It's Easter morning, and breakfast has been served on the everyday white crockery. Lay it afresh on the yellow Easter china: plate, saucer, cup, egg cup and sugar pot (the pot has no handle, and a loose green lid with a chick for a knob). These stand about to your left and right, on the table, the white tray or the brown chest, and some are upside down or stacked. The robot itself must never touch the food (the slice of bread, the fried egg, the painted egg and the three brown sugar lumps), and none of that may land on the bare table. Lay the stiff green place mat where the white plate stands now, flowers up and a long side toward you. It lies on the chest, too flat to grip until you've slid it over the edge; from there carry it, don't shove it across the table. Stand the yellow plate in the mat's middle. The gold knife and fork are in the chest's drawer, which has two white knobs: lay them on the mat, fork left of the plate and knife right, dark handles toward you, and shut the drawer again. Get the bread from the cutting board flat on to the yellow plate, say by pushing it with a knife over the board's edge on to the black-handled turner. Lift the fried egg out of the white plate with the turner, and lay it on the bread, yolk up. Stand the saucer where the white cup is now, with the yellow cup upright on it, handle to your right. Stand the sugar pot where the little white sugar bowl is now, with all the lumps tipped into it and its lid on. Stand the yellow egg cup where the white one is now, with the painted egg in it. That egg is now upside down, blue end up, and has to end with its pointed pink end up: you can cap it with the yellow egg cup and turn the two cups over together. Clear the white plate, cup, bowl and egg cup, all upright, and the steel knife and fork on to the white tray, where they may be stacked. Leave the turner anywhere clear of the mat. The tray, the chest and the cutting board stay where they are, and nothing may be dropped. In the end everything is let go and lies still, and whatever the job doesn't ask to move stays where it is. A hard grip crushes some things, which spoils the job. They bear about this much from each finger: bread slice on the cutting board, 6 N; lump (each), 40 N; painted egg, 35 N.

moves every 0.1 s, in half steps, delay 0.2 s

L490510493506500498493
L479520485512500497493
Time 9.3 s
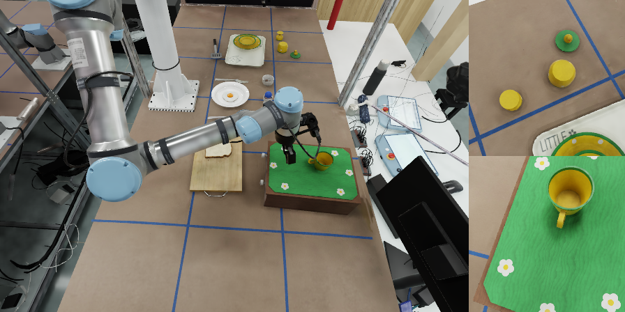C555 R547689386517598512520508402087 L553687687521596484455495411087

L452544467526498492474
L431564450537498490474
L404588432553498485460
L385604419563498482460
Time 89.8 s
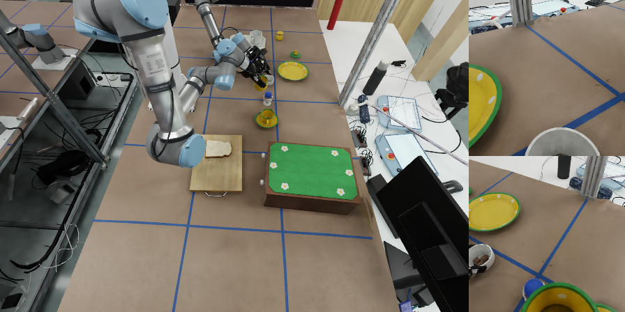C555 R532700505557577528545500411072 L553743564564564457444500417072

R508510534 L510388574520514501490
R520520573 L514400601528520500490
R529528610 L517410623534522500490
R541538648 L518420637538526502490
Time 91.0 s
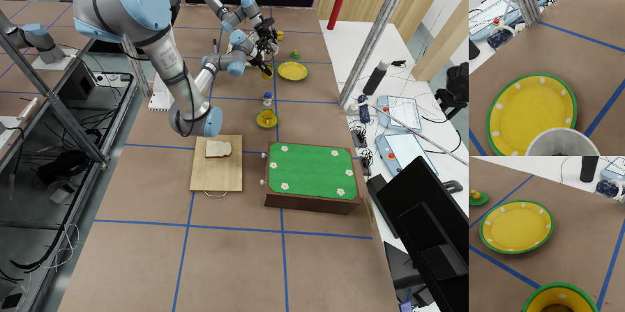C555 R546713549557577528545499410072 L559714604553579470424528441072

R524652605 L505478544512508501490
R512652565 L501486524506504500490
R504644536 L501492510
R499614520 L498494504
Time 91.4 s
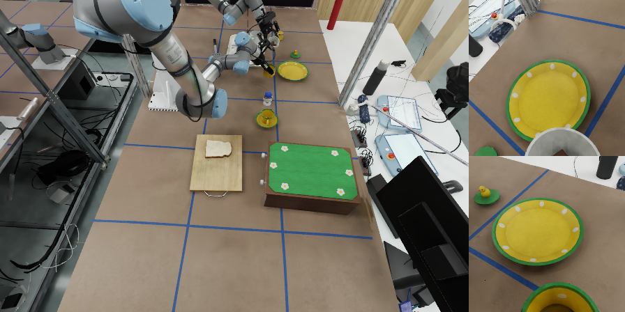C555 R551729566557577528545499410072 L561710613551581473421532447072

R499586512 L498496502
R496554508
R496532506
R496516506
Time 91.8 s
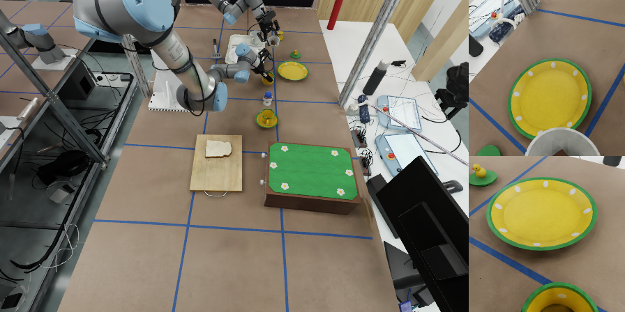C555 R551743568557577528545499410072 L560710613552581473421533448072

R496506506
R496504504
R494504502
R494504502
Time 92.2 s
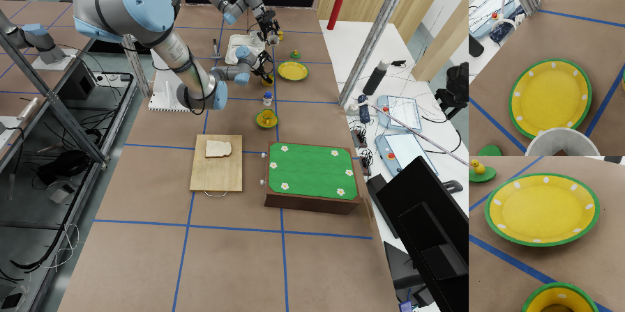C555 R552744568558577528544499410072 L560709613552581473421533448072

R494504502
R494504502500500500515
R494504502500500500515
R494504502500500500515
R494504502500500500515
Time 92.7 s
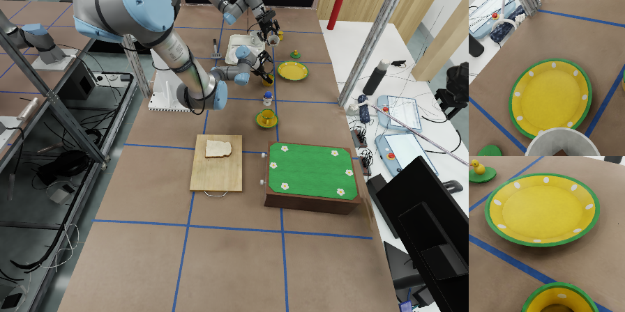C555 R552744568558577528544499410072 L560709613552581473421533448072

R484490497500500500514
R475474491
R453442479
R432414466
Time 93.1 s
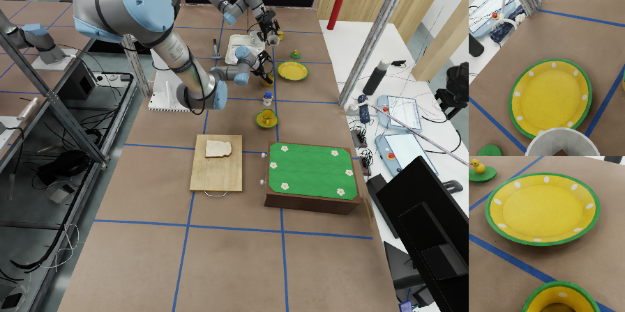C555 R551743568558577528544499410087 L561709613552581474421533448072

R414388441
R403368418
R401362388
R402362366
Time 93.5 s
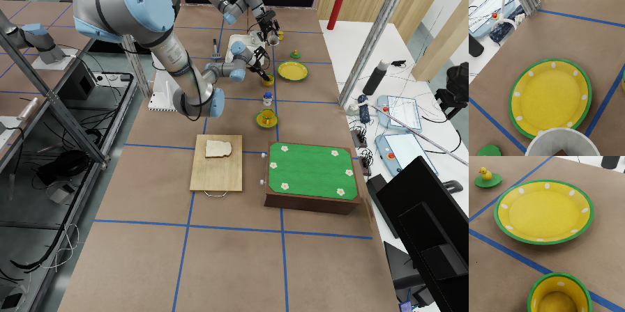C555 R541731562558577528544499410087 L560709613552581473421533448072

R407364349
R410368339500496500500
R418376329500490500500 L499502484506504500490
R423382320500484500500 L498504468512508501490
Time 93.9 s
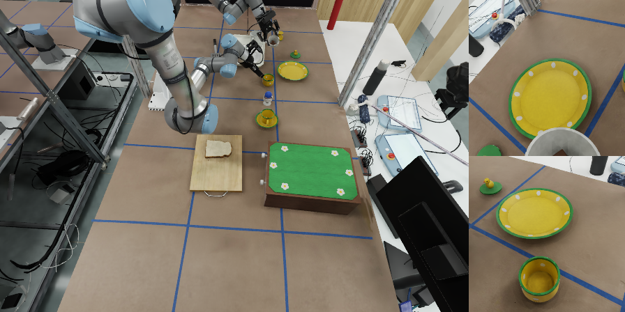C555 R532716548558577528544499410087 L560709613552581473421533448072

R431394312500474500500 L496510430526518500490
R440402303500468500500 L494512396538526502490
R448414297500458500500 L491518356552536501490
R453422292500450500500 L488522328562542500490
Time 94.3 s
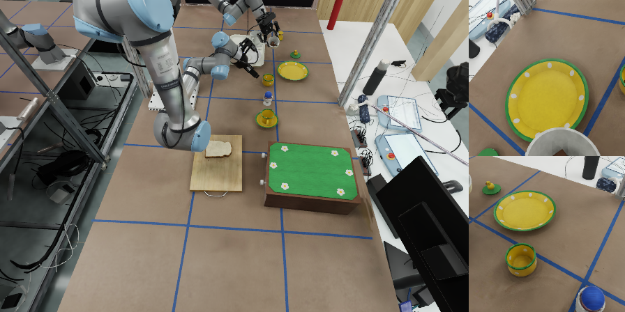C555 R523703526556577532551499414087 L560711608550583477419536454072

R460432302500448500500 L487522322564544500490
R465440312500446500500 L485522325564542502490
R473454347502456500500 L487518356552536501490
R479464379502464500500 L489512386542528501490
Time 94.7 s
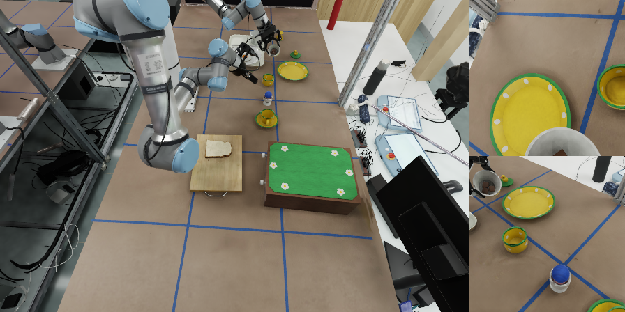C555 R518694502548577542567499426087 L559713588547588490413544478072

R485476421502476500500 L494508426528518500490
R489484453500486500500 L495504456516512501490
R492490474500492500500 L499502478510506499490
R495494488 L499502490
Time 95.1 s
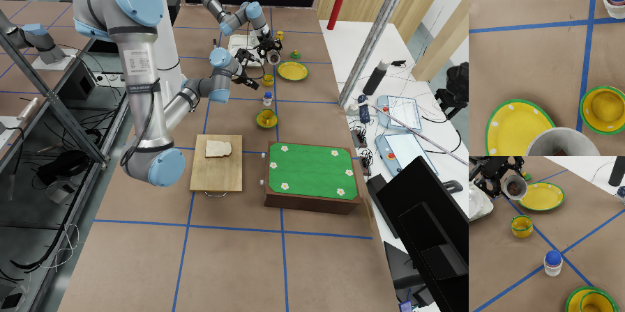C555 R516690488541577549577499436087 L558715575546589499411546495072

R498496494 L500500496
R498498496
hold
hold
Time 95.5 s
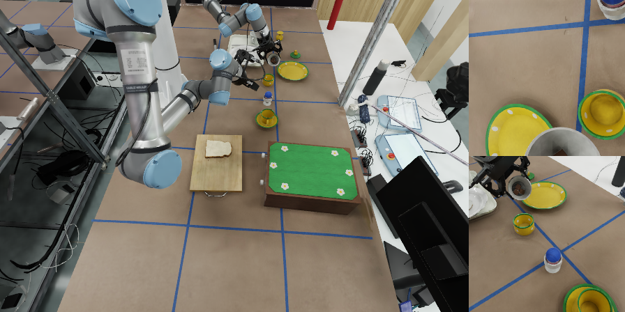C555 R515690487541577550578499437087 L558715574546589500411546498072

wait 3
L500506500506506502490
L500512502514510501490
L500526502534524502490
L500538502550534501490
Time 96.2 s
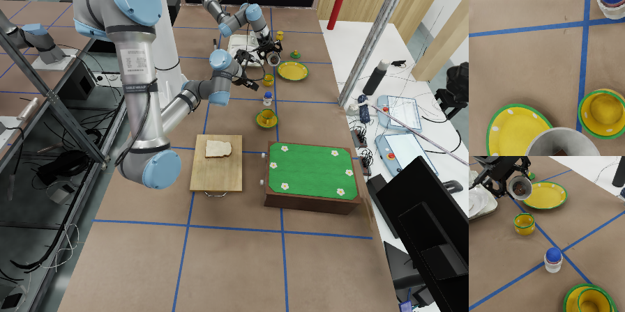C555 R515690486541577550578499438087 L558715574546589501411546499072

L498548502566544502490
L498554502576550501490
L496552498582546495490
L494548494581540489490
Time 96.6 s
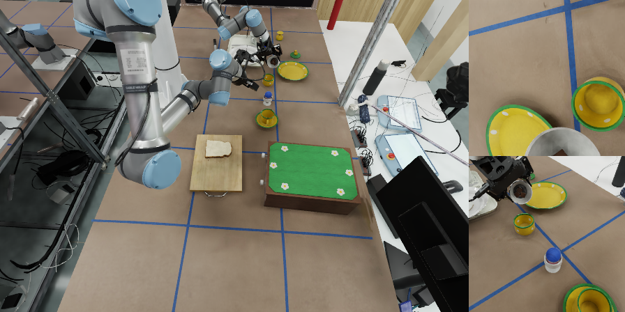C555 R515690486541577550578499437087 L558720574547587514413543522072

L489538489579526479490
L487530483574516471490
L485518479568508468490
L485510477562506466490
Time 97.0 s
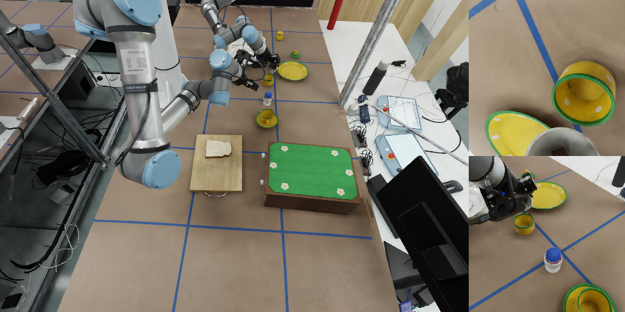C555 R515690486541577550578499437087 L557726574555576534420536548072

L484504475556504465490
L484500475554502465490
L487498477546502467490
L487498481540502472490
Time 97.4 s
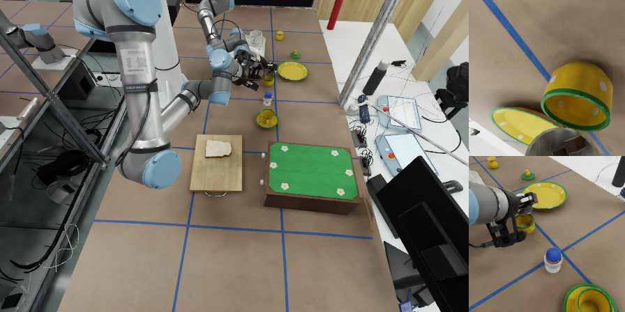C555 R515690486541577550578499437087 L555727571565556551426533559072

L491498485529502480490
L493498490519500487490
L498500494510500493490
L498500496
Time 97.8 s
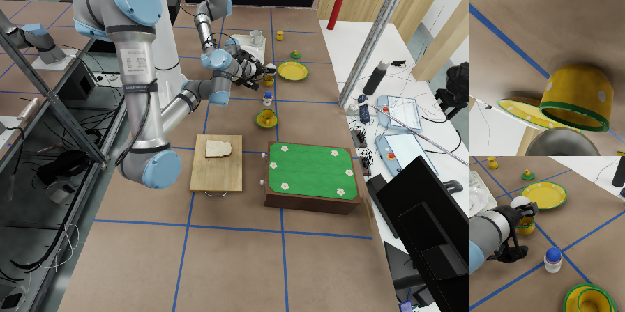C555 R515690486541577550578499437087 L554727569571540558430531564072

hold
hold
hold
hold
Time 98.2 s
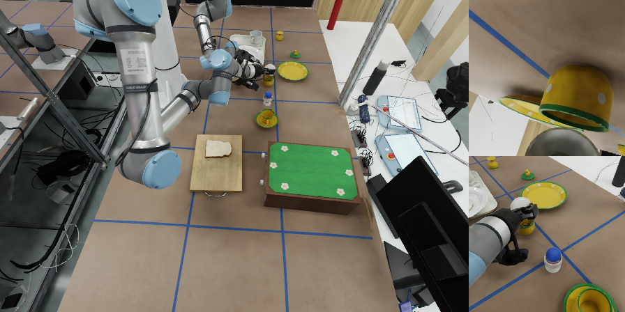C555 R515690486541577550578499437087 L554727569571538559430531565072

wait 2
L504498504492500506490
L506494508483500511490
L511488515462500526490
L518482527444500537490
L520470529421496547490
L522460531403492552490
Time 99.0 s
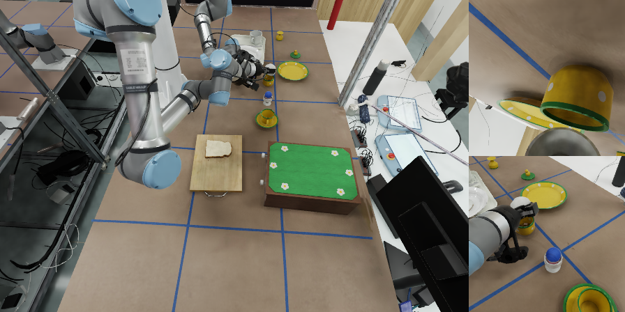C555 R515690486541577550578499437087 L555727571567552553427533560072

L519444523390482543490
L515432515384470531490
L500424526381456519490
L486420539380446511490
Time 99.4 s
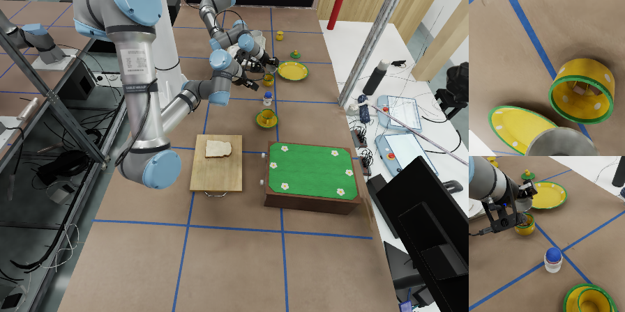C555 R515690486541577550578499437087 L557723574553579532418539542072

L461438584396450510490
L439456626411458511490
L424476661429470512490
L413490682441480512490
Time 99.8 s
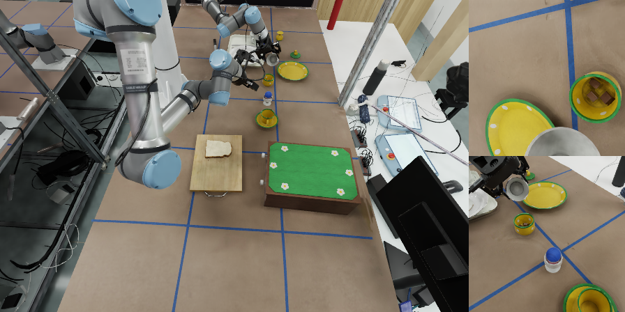C555 R515690486541577550578499437087 L555715580545589502411545503072

L409498692447486511490
L406502698451488511490
L406504700453490511490
L404504702455490511490
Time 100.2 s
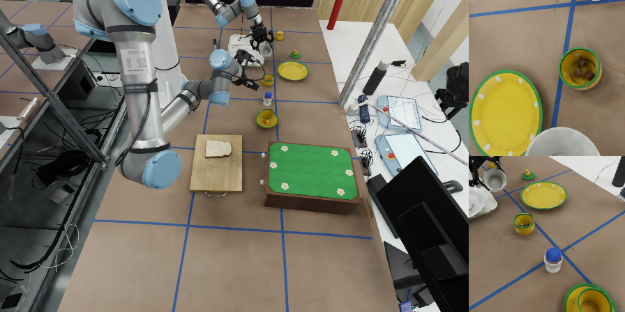C555 R515690486541577550578499437087 L545715602541589483409539485072

L404506702455490511490
L404506702455492513490
L404510704455492513490
L404510706455492513490
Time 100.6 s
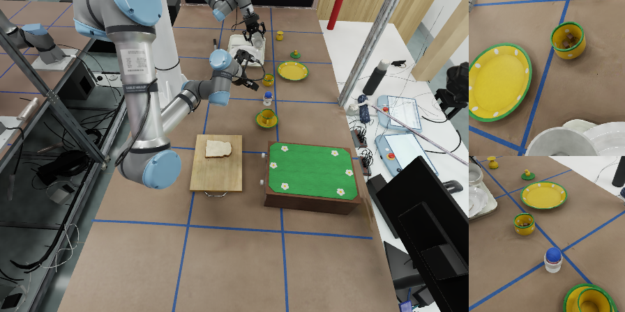C555 R515690486541577550578499437087 L534716626538586467409531474072

L402510706455492513490
L402508706457490511490
L402510706457490511490
L402512706457490511490
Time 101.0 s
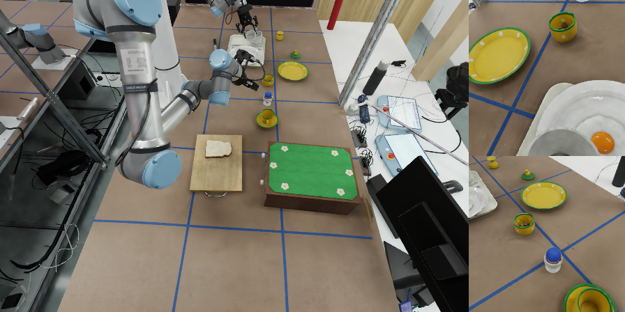C555 R515690486541577550578499437087 L523718650535580452408520466072

L402526704455492511490
L404540700455492513490
L422580663463494510490
L439614624468494508490
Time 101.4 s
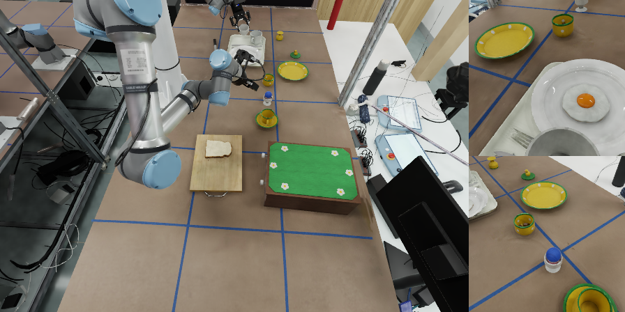C555 R515690486541577550578499437087 L512720674534572440409509459072

L459626579478496505490
L475626546486498503490
L485604523492498502490
L493580510
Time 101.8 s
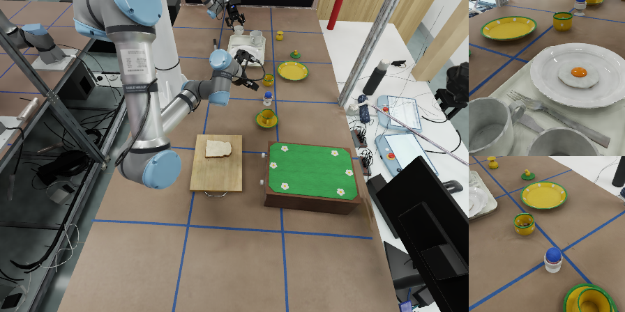C555 R515690486541577550578499437087 L505734688533565432410501457072

L496552504
L498530502
L498516500
L500508500
